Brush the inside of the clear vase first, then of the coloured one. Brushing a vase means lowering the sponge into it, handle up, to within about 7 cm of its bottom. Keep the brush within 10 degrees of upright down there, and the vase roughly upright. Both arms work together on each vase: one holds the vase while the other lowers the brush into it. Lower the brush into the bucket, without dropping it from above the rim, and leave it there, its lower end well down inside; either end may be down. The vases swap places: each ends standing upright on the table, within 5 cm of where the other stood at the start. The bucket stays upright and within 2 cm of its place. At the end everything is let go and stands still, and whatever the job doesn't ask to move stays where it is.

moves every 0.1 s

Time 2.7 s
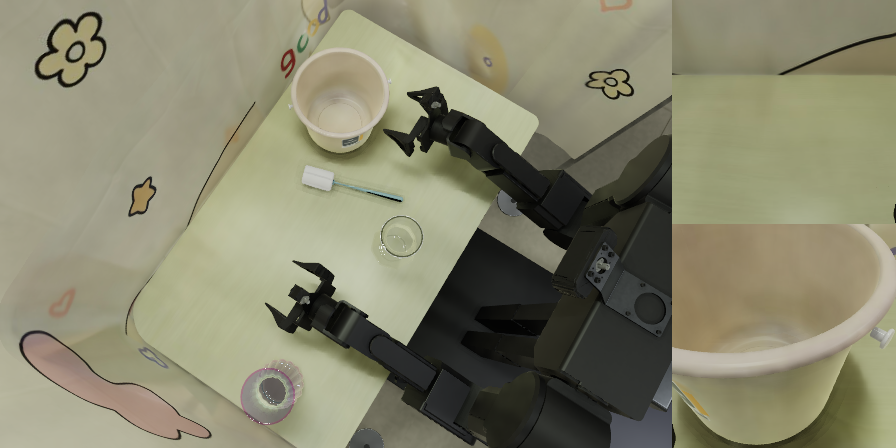C579 R532750362422537550554499584099e635760308 L469750269422538550554500584099e561760195

R503506489497498496460 L513501500501504502500
R505515476494495491460 L526501503503509504500
R508518460492491487465 L544506499504515504500
R510525446490488483485 L553503499505518506500
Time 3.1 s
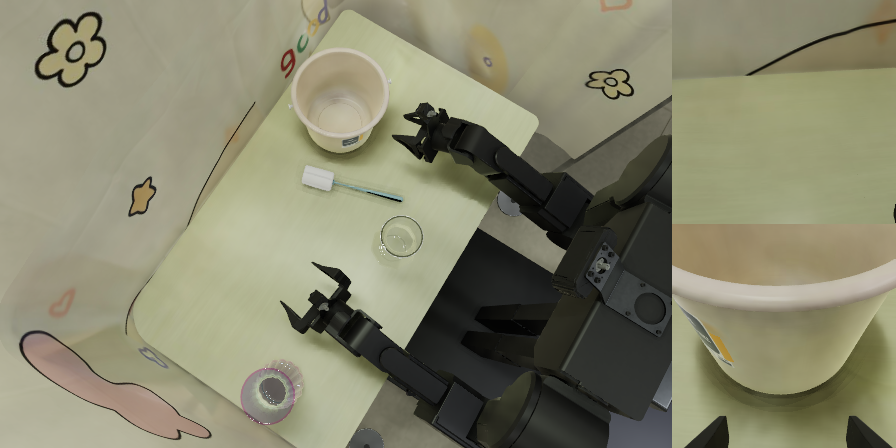C579 R534756353426554541548499588050e637760306 L480752269428531563566499575099e567757186

R510526442490487484500 L559502499505519507500
R508524442491486485500 L560501502506520507500
R505522445493487488500 L560500503507521506500
R503519449495488490500 L560500503507521505500
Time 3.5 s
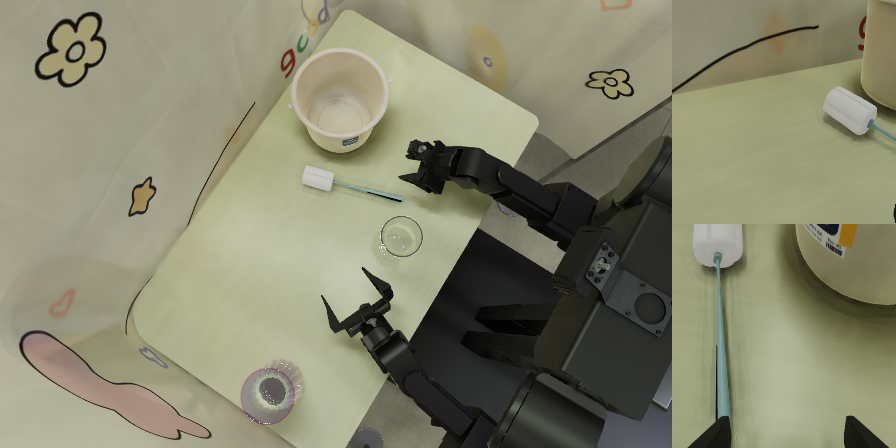C579 R537766333434572522531501595049e640760303 L504753269447517583585500553099e576750169

R503516459496490492500 L559500503507521504500
R501511468498492495500 L560499504508521503500
R501507482499495497500 L552498504507519503500
R501504490 L546499504505517502500
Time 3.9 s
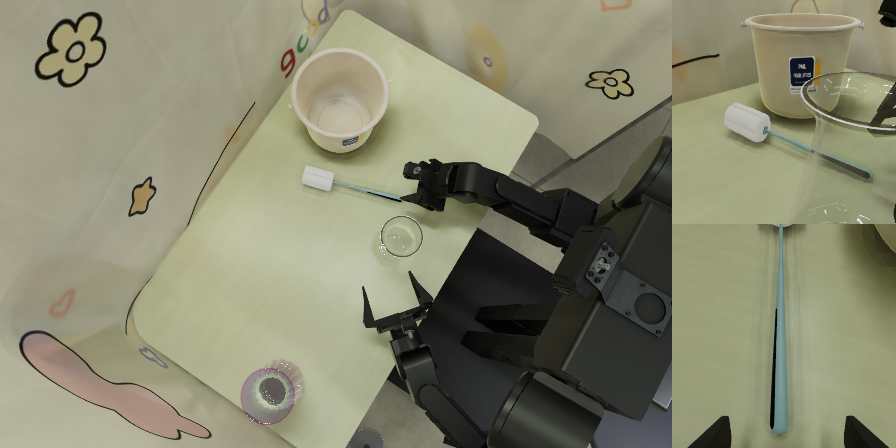C579 R537769324436576515523501597049e641760302 L524752270470506595595500530099e578744159

R501504495 L534499503504512501500
R501503495 L526499503503509500500
R501504495 L515500502502505500500
R501504495 L506500501
